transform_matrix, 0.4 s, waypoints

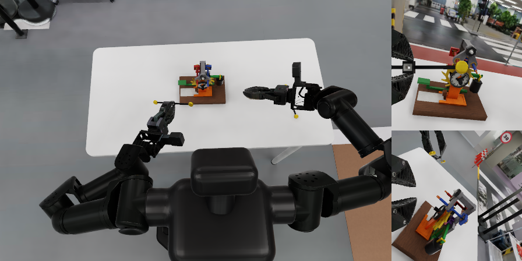R 456 -152 242, 28 89 -35, 67 -44 -59, 17. L 422 157 201, 84 -35 -41, -49 -18 -85, 20. Camera -24 57 1250, 30 0 -95, -2 -100 -1
right matrix: 0.683 0.675 0.279 0.456 0.073 -0.443 0.893 -0.152 0.726 -0.590 -0.352 0.242; gripper: 0.017
left matrix: -0.223 -0.487 0.844 0.422 -0.920 -0.181 -0.347 0.157 0.322 -0.854 -0.408 0.201; gripper: 0.020

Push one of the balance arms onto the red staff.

left matrix: -0.054 -0.172 0.984 0.448 -0.832 -0.537 -0.140 0.085 0.552 -0.826 -0.114 0.193; gripper: 0.000
